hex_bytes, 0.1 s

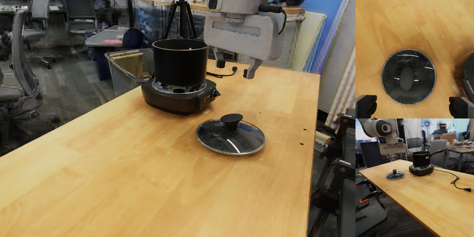R 126 151 523, -5 100 -4, -50 1 87, 78. Camera 323, 0 47 88, 100 -1 0

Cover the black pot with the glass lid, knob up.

81D7B38B980C7CF838001
